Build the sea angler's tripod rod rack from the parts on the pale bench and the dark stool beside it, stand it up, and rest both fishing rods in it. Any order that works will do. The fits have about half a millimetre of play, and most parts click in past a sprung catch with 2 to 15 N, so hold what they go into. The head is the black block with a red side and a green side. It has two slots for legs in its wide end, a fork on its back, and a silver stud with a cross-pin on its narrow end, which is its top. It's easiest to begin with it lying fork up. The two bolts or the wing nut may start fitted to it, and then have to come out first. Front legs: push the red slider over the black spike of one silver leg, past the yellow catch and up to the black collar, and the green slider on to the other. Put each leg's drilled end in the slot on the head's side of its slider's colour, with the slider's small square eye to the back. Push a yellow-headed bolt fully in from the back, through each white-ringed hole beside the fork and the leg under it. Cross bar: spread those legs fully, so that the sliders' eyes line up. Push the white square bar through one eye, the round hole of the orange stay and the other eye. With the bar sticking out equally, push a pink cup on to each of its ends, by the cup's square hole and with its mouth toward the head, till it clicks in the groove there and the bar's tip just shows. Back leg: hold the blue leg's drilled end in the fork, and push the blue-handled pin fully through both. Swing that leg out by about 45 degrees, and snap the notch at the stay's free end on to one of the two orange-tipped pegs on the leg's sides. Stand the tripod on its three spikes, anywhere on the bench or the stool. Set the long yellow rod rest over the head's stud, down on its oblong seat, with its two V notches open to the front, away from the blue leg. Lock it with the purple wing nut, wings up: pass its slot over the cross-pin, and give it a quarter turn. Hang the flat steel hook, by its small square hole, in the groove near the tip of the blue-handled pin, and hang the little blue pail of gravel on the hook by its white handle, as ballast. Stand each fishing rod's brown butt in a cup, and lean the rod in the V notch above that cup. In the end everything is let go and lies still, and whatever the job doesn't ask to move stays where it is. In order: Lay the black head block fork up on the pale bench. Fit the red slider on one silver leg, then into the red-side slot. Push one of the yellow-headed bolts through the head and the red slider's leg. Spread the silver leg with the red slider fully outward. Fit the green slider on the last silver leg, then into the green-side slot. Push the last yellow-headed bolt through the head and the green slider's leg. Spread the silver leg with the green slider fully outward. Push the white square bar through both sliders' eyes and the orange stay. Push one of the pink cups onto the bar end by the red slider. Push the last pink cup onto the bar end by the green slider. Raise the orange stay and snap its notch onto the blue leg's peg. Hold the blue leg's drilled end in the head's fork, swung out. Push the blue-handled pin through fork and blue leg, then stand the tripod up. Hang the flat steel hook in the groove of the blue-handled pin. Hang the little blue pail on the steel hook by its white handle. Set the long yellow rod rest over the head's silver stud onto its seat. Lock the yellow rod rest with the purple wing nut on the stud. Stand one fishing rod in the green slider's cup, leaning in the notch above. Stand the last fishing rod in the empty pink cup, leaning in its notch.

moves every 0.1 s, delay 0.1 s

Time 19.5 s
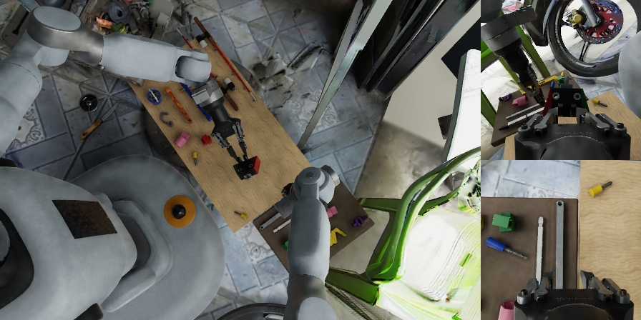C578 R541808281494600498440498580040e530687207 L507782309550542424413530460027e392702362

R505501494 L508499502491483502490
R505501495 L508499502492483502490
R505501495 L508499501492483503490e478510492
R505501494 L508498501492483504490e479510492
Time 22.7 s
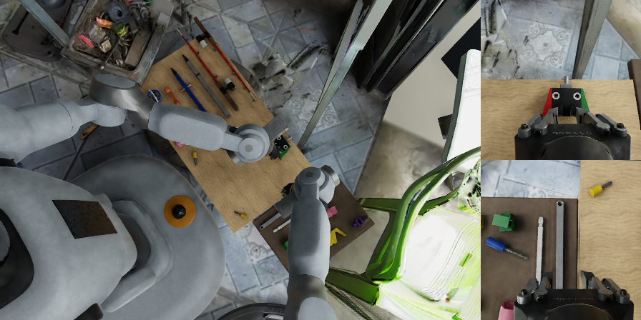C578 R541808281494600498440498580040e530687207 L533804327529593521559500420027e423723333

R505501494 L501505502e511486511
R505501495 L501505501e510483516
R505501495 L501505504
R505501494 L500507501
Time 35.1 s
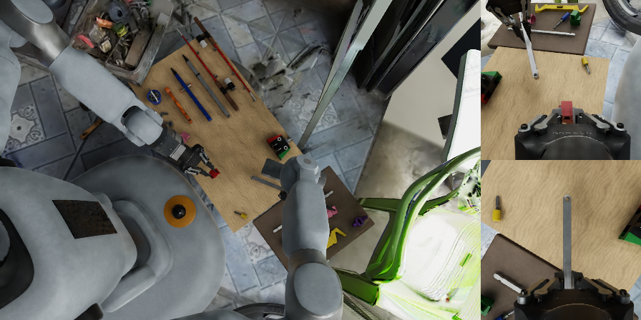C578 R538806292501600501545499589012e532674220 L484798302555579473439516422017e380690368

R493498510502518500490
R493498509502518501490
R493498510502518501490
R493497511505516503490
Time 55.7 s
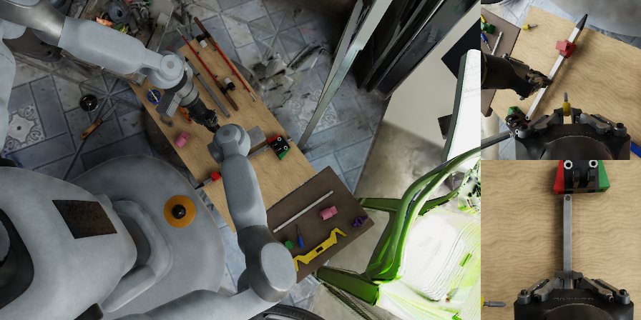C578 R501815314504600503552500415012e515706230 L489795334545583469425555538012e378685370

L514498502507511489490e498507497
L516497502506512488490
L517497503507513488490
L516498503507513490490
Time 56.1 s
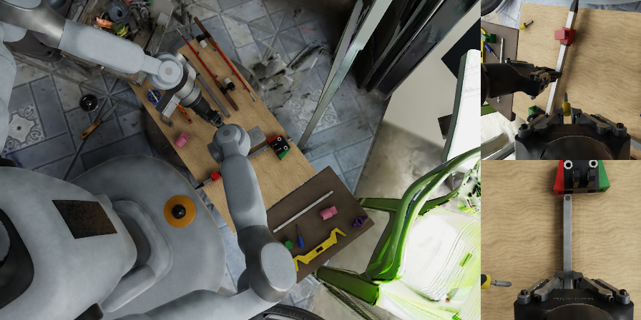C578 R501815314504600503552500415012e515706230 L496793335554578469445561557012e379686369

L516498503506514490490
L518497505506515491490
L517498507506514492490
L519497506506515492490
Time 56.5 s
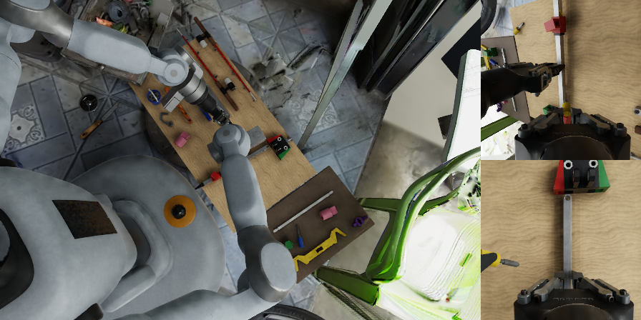C578 R501815314504600503552500415012e515706230 L503792335557573463468562572012e384687369

L517498506506516493490
L519497507505516494490
L519497508506516495490
L520498508507517497490
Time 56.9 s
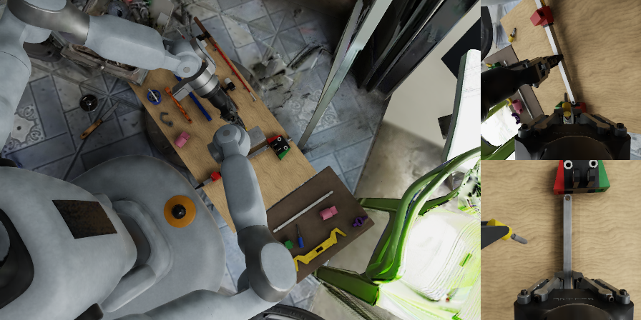C578 R501815314504600503552500415012e515706230 L510791336554571454494558581012e394687369

L520499506506517498490
L522500506507517498490
L521503507508516500490
L522503504509516500490e547488491
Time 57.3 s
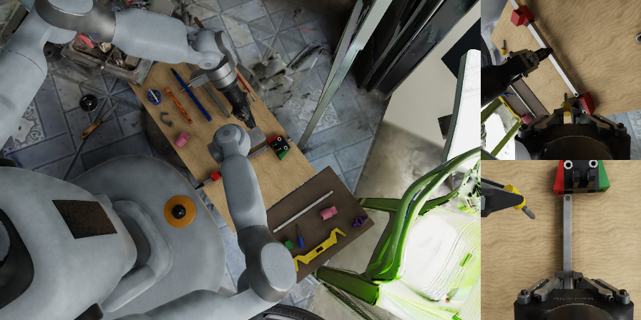C578 R501815314504600503552500415012e515706230 L517791336542574448517550585012e410685367

L522504503509516499490e546488488
L516504504508513498490
L512504505507509497490
L509504504506508497490
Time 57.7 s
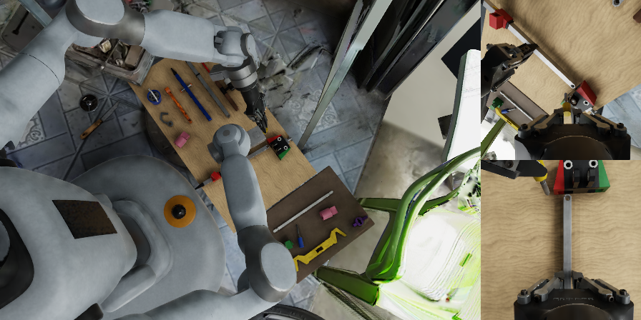C578 R501815314504600503552500415012e515706230 L524792336535579449535540585012e424683363

L510502501505508497490
L512502501506510495490
L513503501507512493490
L513503500508514491490
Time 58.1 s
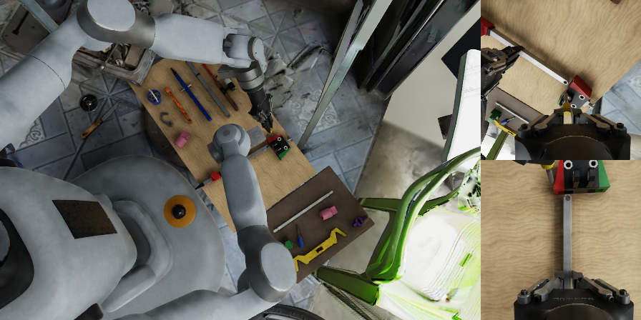C578 R501815314504600503552500415012e515706230 L529794335533580450551530581012e430683361

L513503500508514490490
L513503500508514490490
L512503499508514491490
L511503499507513491490
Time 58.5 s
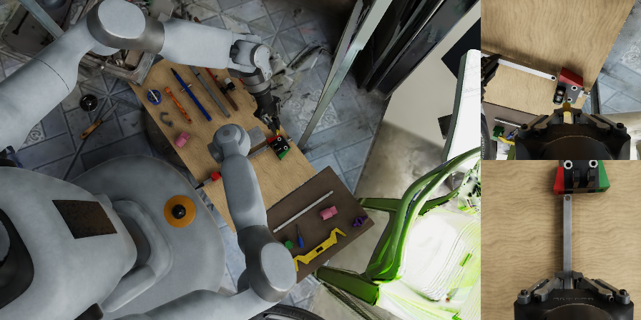C578 R501815314504600503552500415012e515706230 L534795334534581452570512570012e434683358

L510503500506512492490
L506503502504507496490
L503505501502503499490
L501508501501502499490
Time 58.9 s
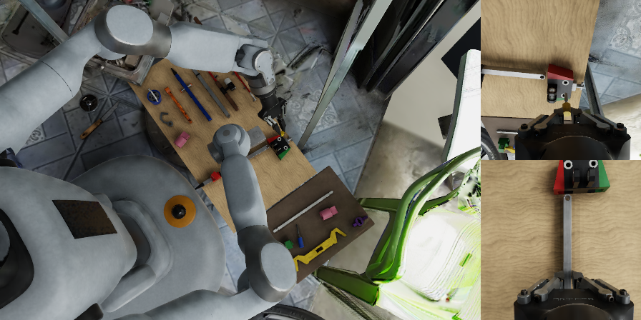C578 R501815314504600503552500415012e515706230 L537796334535581453579502562012e438683355

L500509501501502499490
L500509501502502499490
L501508501
L501506500501501499490
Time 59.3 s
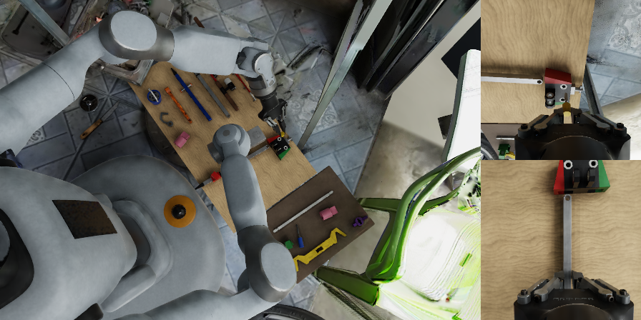C578 R501815314504600503552500415012e515706230 L538799333535581453580500560012e439685354

L500503501
hold
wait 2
R500500503499502500490 L499503501
R500500505499504500490 L498504500500502501490
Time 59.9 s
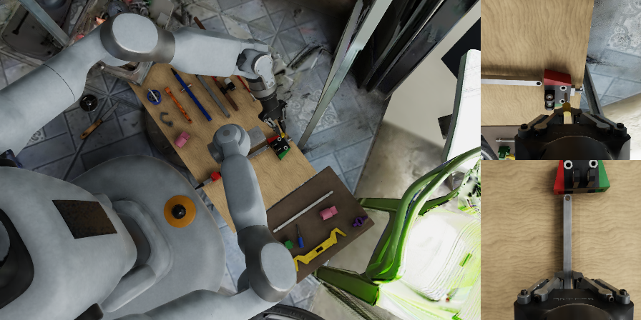C578 R501815314504600502551500414012e515706231 L538800334535581453581499559012e439686353

R500500506 L497506499
R499501502 L499505499501502501490
L498504500
hold
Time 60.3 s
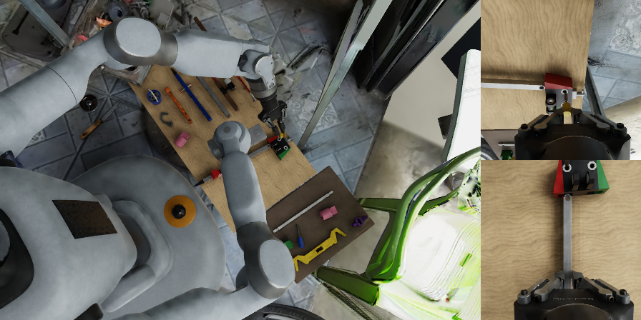C578 R501814316504600502549500413012e514706232 L537801333533582453582500557012e440687351

hold
hold
L499503499
L499506499
L499507499
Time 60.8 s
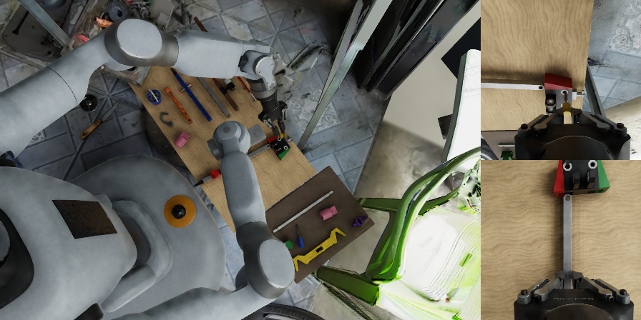C578 R501815316504600502549500413012e514706232 L537802333533582453582500557012e441688351

L499507500
L500504500
hold
hold
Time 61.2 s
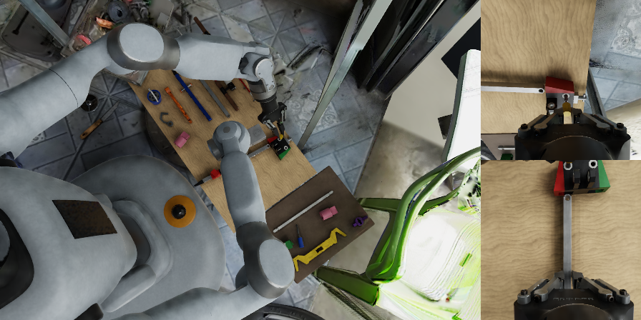C578 R501815316504600502549500413012e514706232 L537804333533582453582500557012e441689350

hold
R503500502
R505500504
R504500504
R505499504
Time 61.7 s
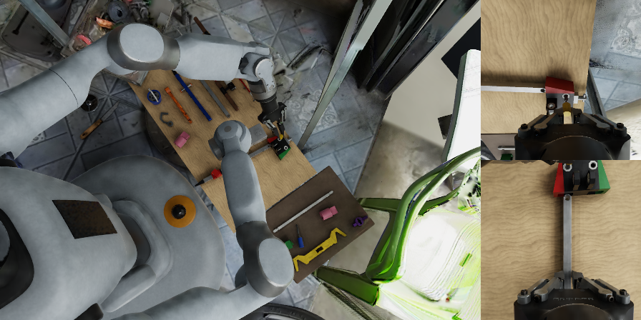C578 R502815316504600501549499413012e514706233 L537804333533582453582500557013e441689350

R506499505
R507499505501501499490
R508499505
R507499504
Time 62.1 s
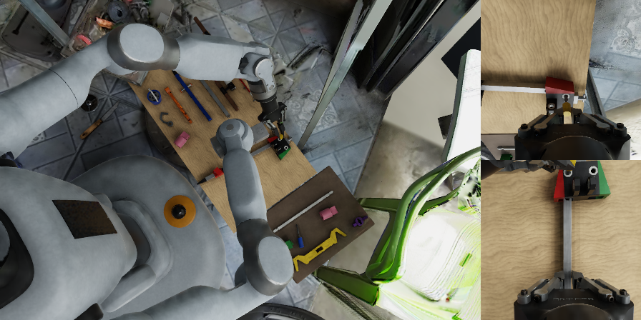C578 R504815317505600502549499413012e514706234 L537804333533582453582500557013e441689350

R507498505
R508498505
R508499506
R507499505
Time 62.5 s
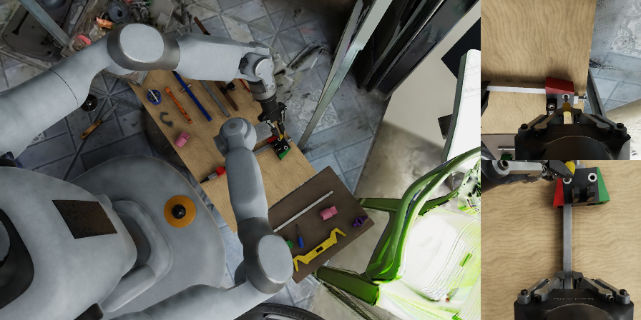C578 R506816318505600502549499413012e513705235 L537804333533582453582500557013e441689350

R504498503
R502498502
R501498502
R501498502
R501498502
R501498502
R501499502
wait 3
R504499503
R506499504
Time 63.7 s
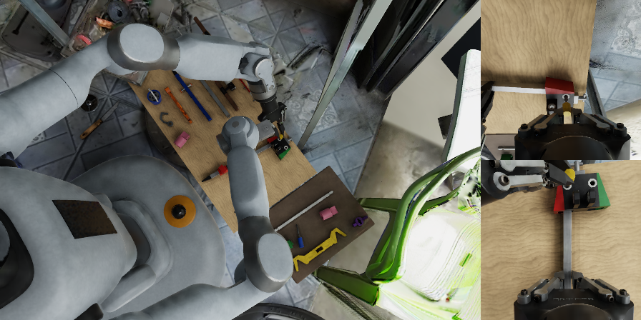C578 R507815319505600502549500413012e513705236 L537804333533582453582500557013e441689350

R508499504
R507500504
R506500503
R505500502
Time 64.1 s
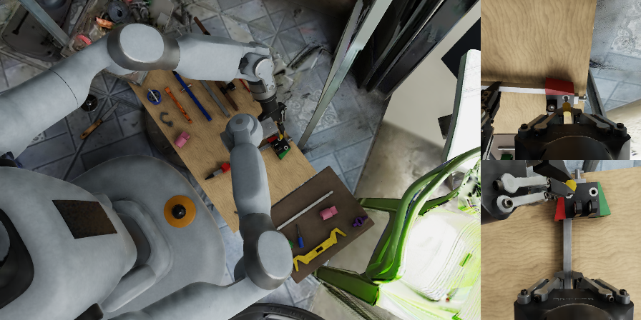C578 R510815321505600502549500413012e513704237 L537804333533582453582500557013e441689350

R506500503
R506500503
R504499503
R503499502
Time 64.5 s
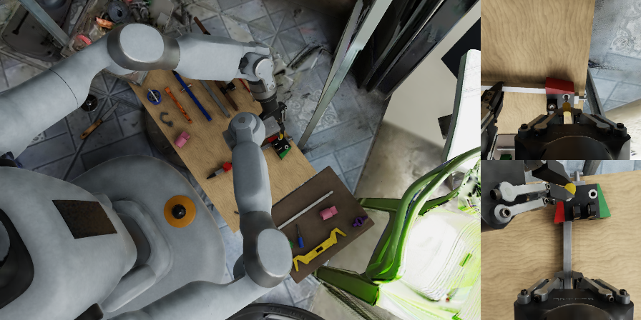C578 R511815322504600502549500413012e513704238 L537804334533582453582499557013e442689350

R503499501
R503499501
R503499501
R503499501
R503499501
R503499501
R502499501 L500503499
R502499501 L500506499
R502499501 L499509499
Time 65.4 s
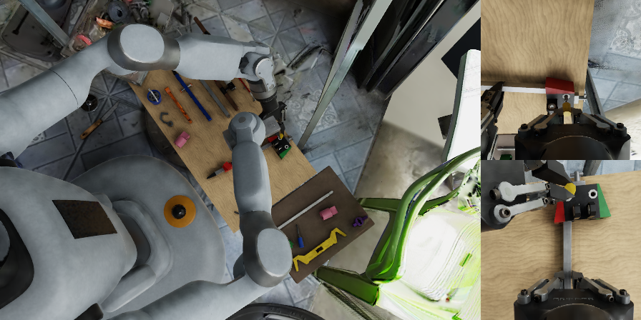C578 R511815322505600502549500413012e513704238 L537805334533582453582499557013e442690349

R502499501 L499510499
R502499501 L499510499
L498512499
L497509499
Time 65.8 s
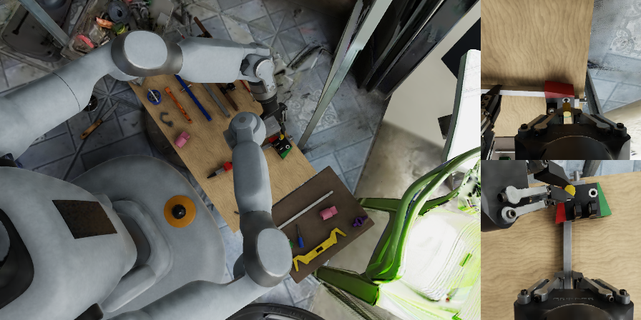C578 R511815322505600502549499413012e513704238 L538807334533582453582499557013e443692347

L497509499
L497510499
L497509499
L496506499
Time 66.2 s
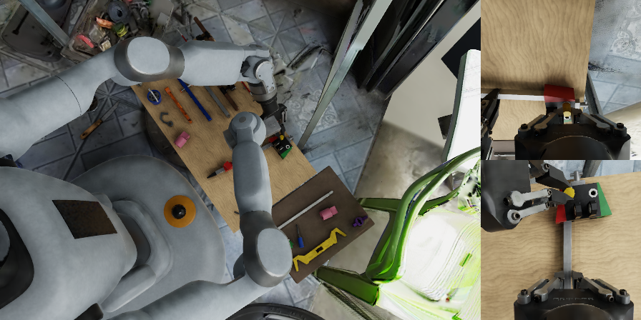C578 R512815322505600502549500413012e513704238 L538809334533582453582499557013e444694345

L496506498
L496506498
L496506499
L496506499
L496506498
L496506498
L496506499
R500500500500500500514 L496505499
R500499500500500500508 L496506498
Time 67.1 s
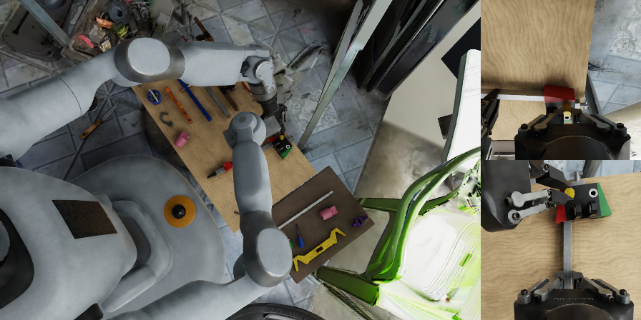C578 R512815322505600502549500413013e513704238 L538809334533582453582499557012e444694345

R500499500500500500505 L496505499
R496503496 L496505499
R495504495 L496505499
R495504495 L496505499
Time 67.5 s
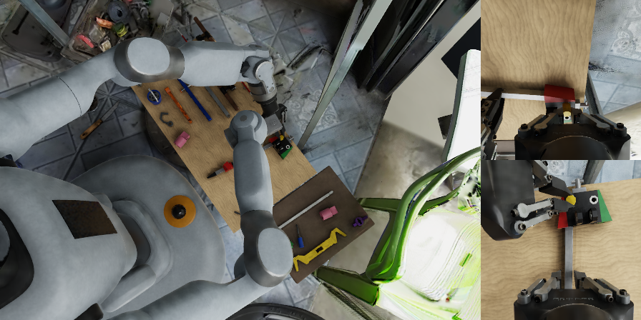C578 R513814323506600503548500413019e513704238 L538809333533581453582499557012e444694345

R496504495 L496505499
R496504495 L496505500
R495504499500503502500 L497505500
R493503503501506502500 L497504500
R492503506502508503500 L498504500
R490503507501507503500 L498504500
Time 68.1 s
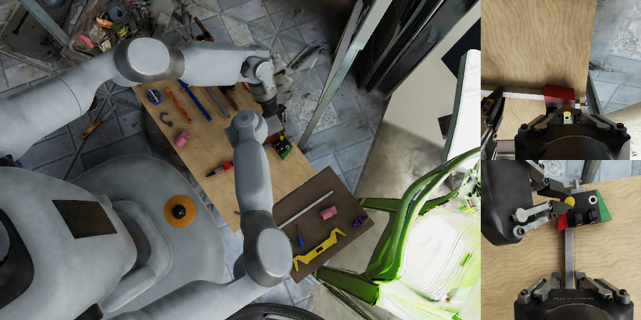C578 R512814325504600505542503409019e513704238 L538809333533582453582499557012e444694345

R492504505501506503500 L498504501
R492504504501506503500 L498503501
R493504504501506502500 L499503501
R492503506501505502500 L499503501e498506498
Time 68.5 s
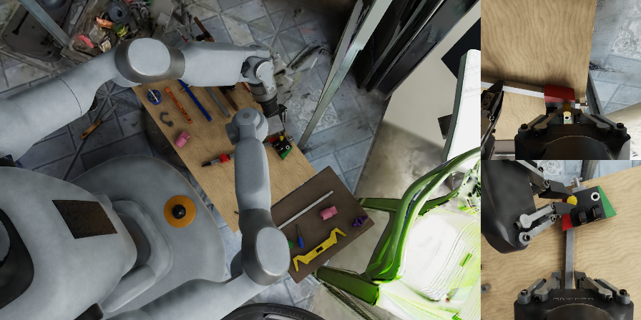C578 R511814328503600507533506406019e511705239 L538809333533582452583500556012e444694344

R491503505501504503500 L499503501
R493503501 L499502501
R495503498 L499503503
R495503498 L499503503
